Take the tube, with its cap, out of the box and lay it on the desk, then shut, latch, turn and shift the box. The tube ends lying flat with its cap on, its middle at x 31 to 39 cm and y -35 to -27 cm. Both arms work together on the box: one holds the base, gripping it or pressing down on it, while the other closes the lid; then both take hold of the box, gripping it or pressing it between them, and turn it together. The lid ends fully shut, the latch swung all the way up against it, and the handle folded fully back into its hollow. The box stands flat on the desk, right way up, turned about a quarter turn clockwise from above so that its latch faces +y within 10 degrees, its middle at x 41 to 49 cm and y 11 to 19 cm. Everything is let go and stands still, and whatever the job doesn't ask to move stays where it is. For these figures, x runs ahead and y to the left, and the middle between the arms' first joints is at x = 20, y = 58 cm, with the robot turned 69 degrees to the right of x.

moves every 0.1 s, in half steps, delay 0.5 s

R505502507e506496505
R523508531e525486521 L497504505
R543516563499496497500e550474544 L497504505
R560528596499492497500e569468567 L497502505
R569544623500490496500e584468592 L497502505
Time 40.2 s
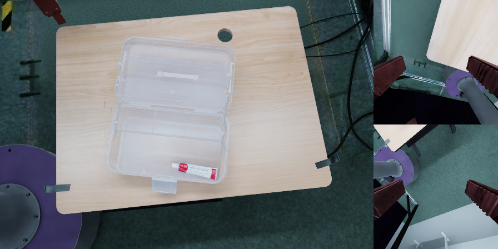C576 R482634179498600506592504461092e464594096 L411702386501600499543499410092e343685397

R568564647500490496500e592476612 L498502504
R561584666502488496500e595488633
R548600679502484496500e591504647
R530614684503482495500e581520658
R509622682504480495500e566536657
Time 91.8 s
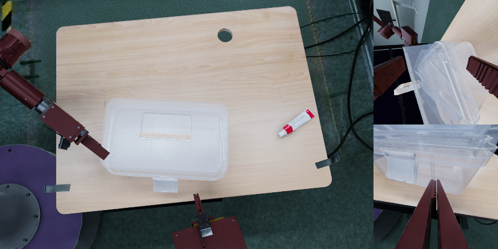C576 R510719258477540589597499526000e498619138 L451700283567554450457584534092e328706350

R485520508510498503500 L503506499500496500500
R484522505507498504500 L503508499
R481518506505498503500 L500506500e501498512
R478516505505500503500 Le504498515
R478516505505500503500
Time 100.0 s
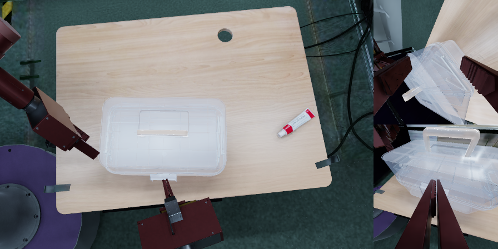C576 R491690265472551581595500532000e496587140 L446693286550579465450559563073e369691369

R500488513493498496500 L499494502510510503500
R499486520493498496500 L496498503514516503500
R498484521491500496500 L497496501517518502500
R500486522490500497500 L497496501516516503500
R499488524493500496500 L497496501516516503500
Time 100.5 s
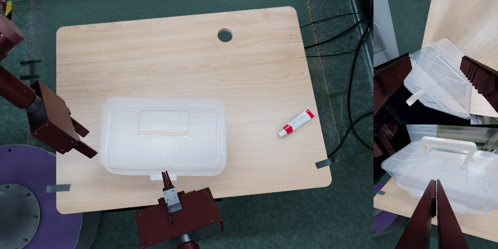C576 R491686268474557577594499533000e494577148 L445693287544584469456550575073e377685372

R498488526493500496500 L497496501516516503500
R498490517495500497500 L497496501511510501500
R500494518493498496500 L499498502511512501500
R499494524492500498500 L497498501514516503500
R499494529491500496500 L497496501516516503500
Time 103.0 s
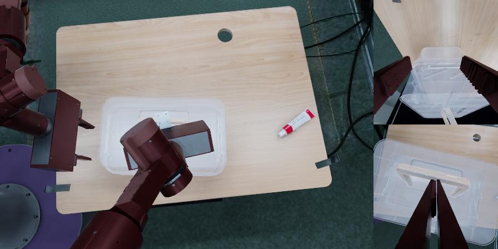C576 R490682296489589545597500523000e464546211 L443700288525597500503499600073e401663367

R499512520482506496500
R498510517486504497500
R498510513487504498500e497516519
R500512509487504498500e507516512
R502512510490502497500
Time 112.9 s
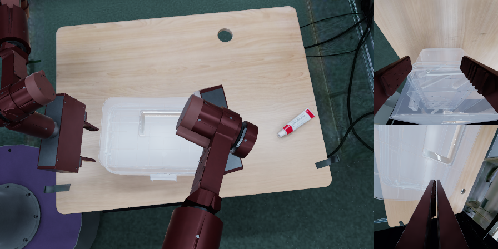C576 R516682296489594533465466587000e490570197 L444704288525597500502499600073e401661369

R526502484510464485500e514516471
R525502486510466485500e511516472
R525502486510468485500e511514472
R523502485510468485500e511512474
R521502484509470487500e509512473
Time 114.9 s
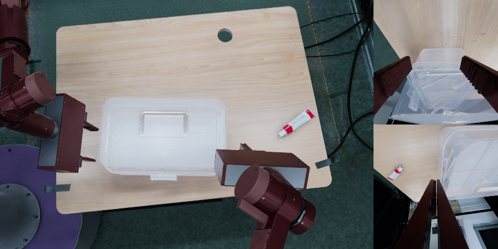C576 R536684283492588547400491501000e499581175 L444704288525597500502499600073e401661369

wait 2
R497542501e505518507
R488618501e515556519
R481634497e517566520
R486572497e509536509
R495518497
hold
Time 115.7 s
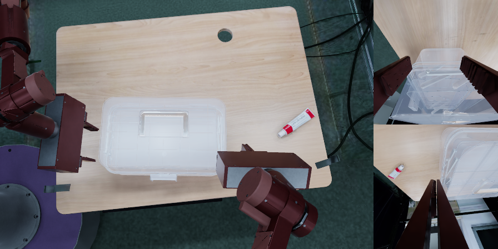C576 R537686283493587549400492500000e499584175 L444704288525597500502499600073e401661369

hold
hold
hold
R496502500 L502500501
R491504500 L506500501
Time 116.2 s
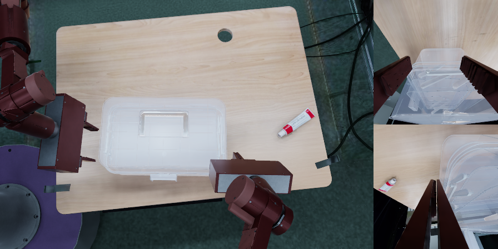C576 R535705281492588547400491500000e502592177 L444704288525597500502499600073e401661369

R491504500 L507500499
R493502501 L507500499500498500500
R494502499 L506500501
R494502499 L504500500
R494502499 L504500500
R496500500 L506500501
R496500500 L506500501
R496500500 L504500500
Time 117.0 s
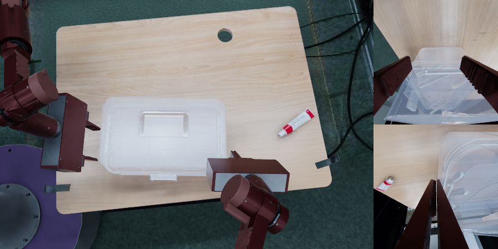C576 R533705282492587548400491500000e502591177 L445704289524597501501499600073e402661369

R496500500 L505500498
R496500500 L505500498
R494500499 L504500500
R496500500 L504500500
R496500500 L506500501e506488505
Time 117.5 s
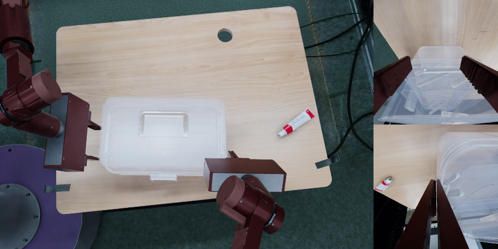C576 R531705282492587548400491500000e501591177 L446705289525597501501499600073e402661369

R496500500 L506500501e506488505
R496500500 L506498501
R494500499 L504498500
R496500500 L504500500
hold
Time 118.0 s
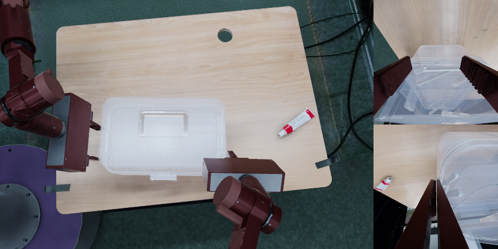C576 R531705282493587548400492500000e501590176 L447704288524597500501500600073e402660369

hold
hold
hold
hold
R492500498500506500500 L499500511500504500500
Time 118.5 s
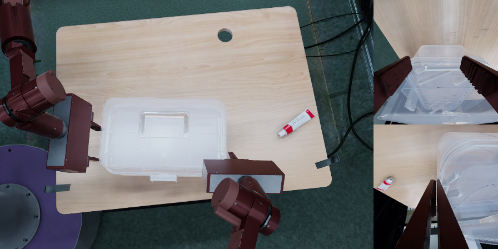C576 R531705281494588548400493500000e501588176 L448704288524597500501499600073e402659370

R487500494500510500500 L496500522500508500500
R484500492500512500500 L495500529500512500500
R486498493500512500500 L495500529500512500500
R486498493500510500500 L495500529500512500500
R483500494499512502500 L497500530501512498500
R483500494499512502500 L498500528501512498500
R482500496500512500500 L498500528500512500500
R482500496500512500500 L497500530498514499500
R483500494500510500500 L498500528498512499500
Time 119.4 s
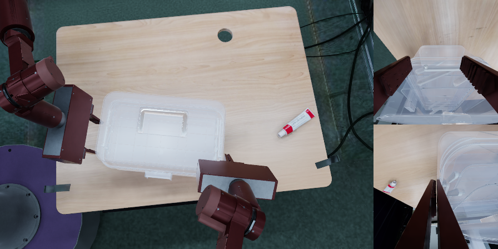C576 R528705280499588548401493511000e499583177 L446704294523597498511499599073e399659377

R482500496500512500500 L498500528501512498500
R480500495500512500500 L498500528501512498500
R480500495500510500500 L499498529500514500500
R479500497500512500500 L499500529500514500500
R481500497500512500500 L498500526500512500500
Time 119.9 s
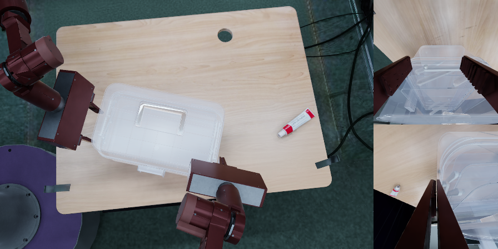C576 R525705278504588548403493522000e496575181 L444705302523597495522500597073e395659385

R479500497498510499500 L501500525500512500500
R479500497500512500500 L502500528501512498500
R479500498500512500500 L502498528499512497500
R477500497500512500500 L501498530498512499500
R479500498500510500500 L501500525500510500500
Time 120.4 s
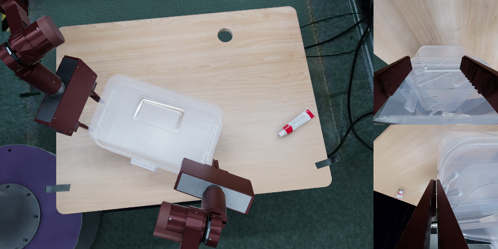C576 R520705276510588547406493533000e489565191 L443705310522597493533500594073e389658393

R479500501500510500500 L504500524500510500500
R478500500500512500500 L503498526498512499500
R475498501500512500500 L504498529499514497500
R475500501500512500500 L504500529501512498500
R479500501500510500500 L505500522500510500500
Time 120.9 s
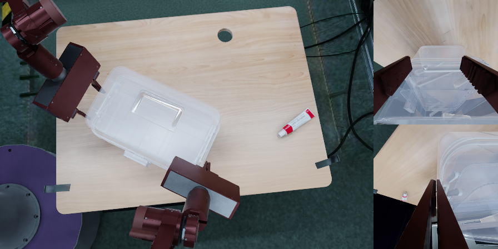C576 R515705275515588545410493543000e478557207 L442705317520597490544500590073e384657399

R479500503500512500500 L505498522498510499500
R477500502502514501500 L506498525498512499500
R474500503502512501500e464496527 L506498528500514500500
R474500503500512500500e468494520 L506498528501514498500
R479498506502512501500 L506500521499510497500
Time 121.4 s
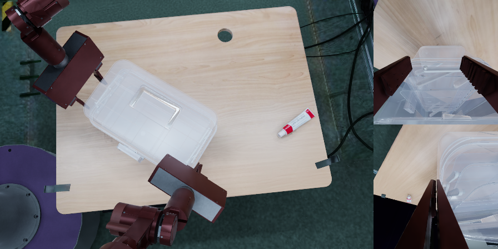C576 R510705274520588543416493554000e466554220 L442705324519597488554500584073e379656404

R477500506502512501500 L506500521498510499500
R473500505500512500500 L506498523498512499500
R471500506501516503500 L507498526498512499500
R471500506503518504500 L507498526500512500500
R479500506501514503500 L507498517500510500500
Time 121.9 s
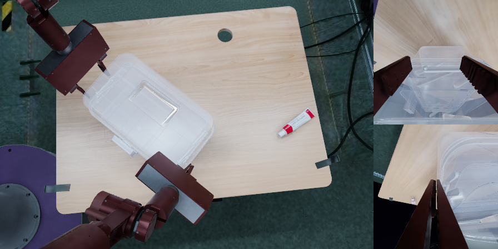C576 R505705274525588541423493563000e457552227 L443705331518597486563499577073e374654408

R479500506501512503500 L508498515498510499500
R472500506502516501500 L509498522499512497500
R468500507502516501500 L510498525499514497500
R468500507501516503500 L510498525498514499500
R478500505501510503500 L508498515498508499500
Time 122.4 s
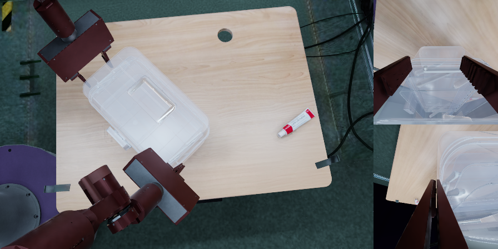C576 R499705274530588538430493571000e455551228 L444705338515598485571500570073e370653412

R477502506501510503500 L509498513498508499500
R471502508502514501500e506502496 L511498519498512499500
R466500510502516501500e509504495 L511498523498514499500
R469500509501514503500 L509498522498514499500
R478500509501510503500 L507498512500508500500
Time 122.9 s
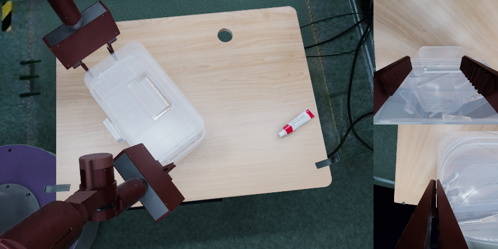C576 R493705275534588534439493579000e454550227 L446705344514598483579500561073e368652414

R478500509502510501500e524508487 L508498511500508500500
R472500511502512501500e535512484 L510498516498512499500
R465502512501514503500 L513498520498514499500
R465502512501514503500 L513498520498514499500
R477500511502508501500e533518487 L510498512498510499500
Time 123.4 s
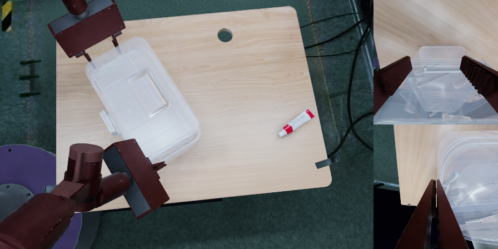C576 R487705275538588530449493586000e454551227 L448705350512598481585500552073e367650415

R477500511502508501500e550524480 L508498511498508499500
R469502514501514503500 L511498514498512499500
R466500515501514503500 L512498517500514500500
R468500515502512501500e530528497 L513498515500512500500
R476500513502510501500e546536487 L509498509498510499500
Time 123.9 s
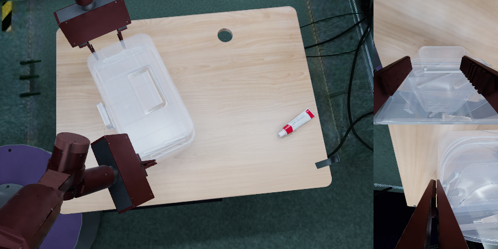C576 R481705277542587525458494590000e457553227 L451705356509597480591500542073e367649415

R500500500500500500500 L500500500500500500500
R500500500500500500500 L500500500500500500500
R496496507 L504498495
R496498505
hold
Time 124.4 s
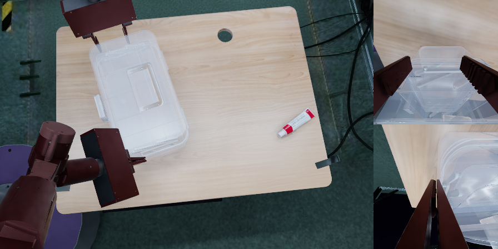C576 R476705278545587520468495595000e463557226 L453705359507597478595500532073e368648415

Re482490509
hold
Re512506495
Re518510491
R498500504
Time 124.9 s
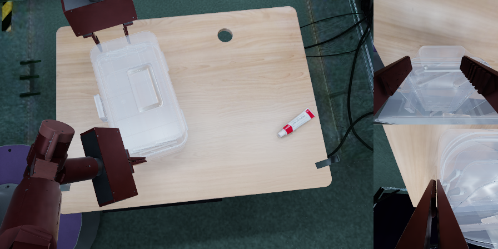C576 R475705278544587520468494595000e467560224 L453705360507597478595500531073e368648415

hold
hold
R499500506 L500498496
R497500512 L500500496
R495502511e539530484 L503500495
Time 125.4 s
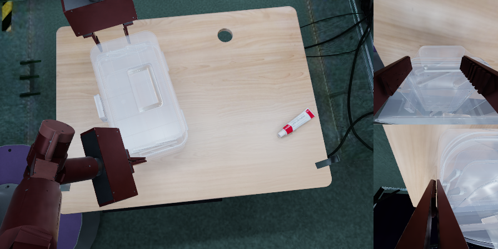C576 R475705278544587520469494595000e468560224 L453705360508597478595500531073e368648415

R497502512e553540477 L501500494
R485500517502506501500 L505498503498506499500
R475500519502512501500 L512498512498512499500
R471500519502512501500e522542506 L514498516500512500500
R480500513502506501500e538546490 L510498507500506500500
R480500517504508502500 L509498504498508499500
R500500500500500500500 L500500500500500500500
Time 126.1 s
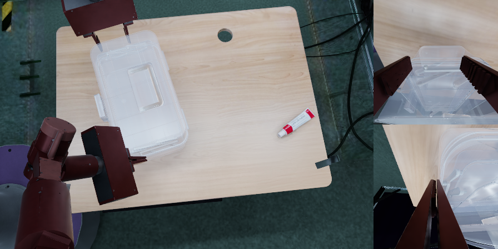C576 R475705279546587518471496596000e473565223 L454705361507597479595499531073e369648415

R500500500500500500500 L500500500500500500500
R505498504 L495500487
R505500503 L495500491
R510500498 L498500495
R507500499 L500500496
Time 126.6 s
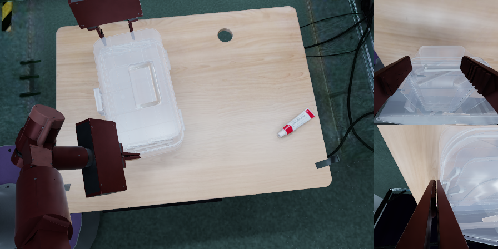C576 R471705281547587515476497597000e473569225 L456705364506597479597499523073e370647415

L500500496
L500500496
L500498496
L500498496
L500500496
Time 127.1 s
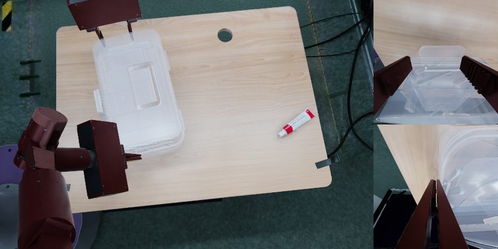C576 R472705280547587515477496597000e474569224 L456705363506597478597499525073e370647415

hold
R492500507500504500500 L504500502500506500500
R486500511500508500500 L510500507498510499500
R483498512502510501500e522538500 L512500508498512499500
R482498514502508501500e530548497 L511500510500512500500
R484500514502508501500 L512498508500512500500
R485500513502510501500 L512498508500510500500
R482500514502510501500e514540507 L512500508498510499500
R484500514500510500500e520548505 L512498508498512499500
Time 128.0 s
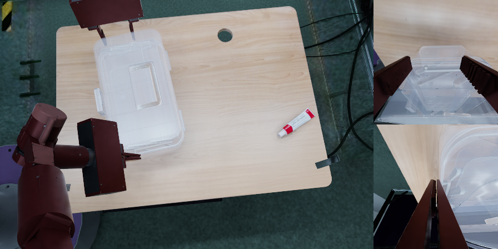C576 R470705281548587512482497598000e474571226 L457705364505597478598499520073e371646415

R484500514500508500500 L513498506500512500500
R482500514503508499500 L513500506500512500500
R488500510e507526504 L506500501498508499500
R497500505e513522495
R500500496 L499498506
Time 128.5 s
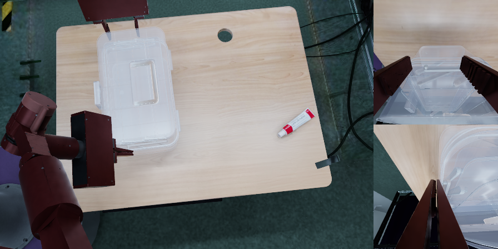C576 R466705283548587507491497600000e478580227 L460705367503597477599500511073e374645414

R501500489 L499498511
R502500487e521522484 L498500513
R502500487e525530481 L499500515
R500502491 L500500509
R502492487 L499492511
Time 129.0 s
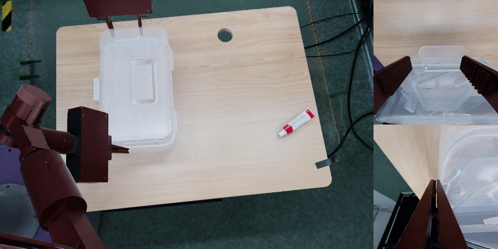C576 R464705284549587507494496600000e480586227 L462705369502597477600500506073e375644413

R502482483 L498482517
R503478481e519506474 L500478522
R503480481e522510473 L498480521
R501488485 L500486513
R501494494 L500494504
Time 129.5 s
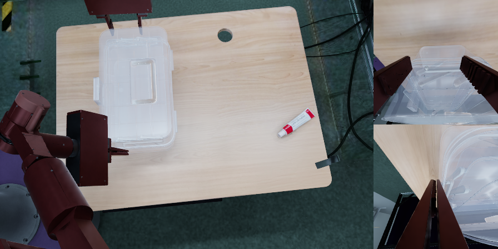C576 R464705282549587508494494600000e483588224 L462704370502597476600499504073e375644413

hold
hold
hold
R500492491500500500540 L500490504500500500520
R499484484499500502540 L499482511500500500520
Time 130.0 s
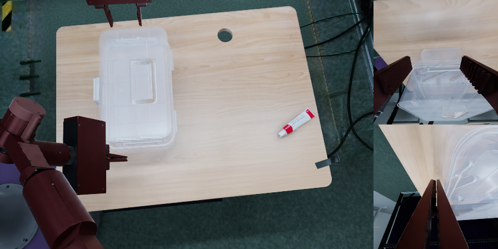C576 R464701278549587508494494600000e486588220 L461700374502597476600499505073e374642415

R503480481500500500540 L500478513500500500506
R503480479500500500540 L500476513
R503480479500500500539e511494478 L500476513
R503480481500502500518e510494480 L501476512
R501480480 L501476512
R502486487 L498486508
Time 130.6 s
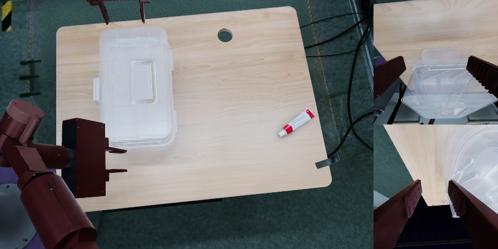C576 R465698276549587508494494600052e487586218 L461697375502597476600499504092e374641415

R503486490 L499486506
R502480487 L499482506
R501476485 L501478507
R501474485 L500478509
R503474486 L500478509
